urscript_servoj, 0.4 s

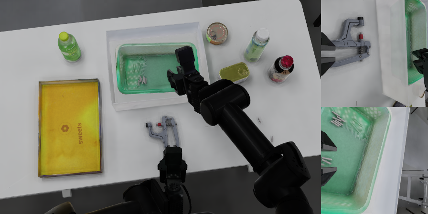R joints -45 -13 50 -55 -53 35 -12, 623 -60 82, 62 29 -73, 34 -94 -9, 26. L joints -25 19 -84 -89 62 -2 66, 368 -29 42, 77 -6 -64, -7 -100 0, 12. Camera 144 24 1368, 27 -2 -96, -7 -100 0
servoj([-0.7788, -0.2274, 0.8741, -0.9661, -0.9269, 0.6194, -0.2061]) # right
rq_move(194) # right
servoj([-0.4302, 0.3332, -1.4631, -1.5598, 1.0771, -0.0269, 1.1471]) # left
rq_move(227) # left

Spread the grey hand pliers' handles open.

servoj([-0.7446, -0.3554, 0.7884, -1.2679, -1.0822, 0.8780, -0.3816]) # right
rq_move(193) # right
servoj([-0.4305, 0.3365, -1.4628, -1.5642, 1.0777, -0.0262, 1.1477]) # left
rq_move(251) # left
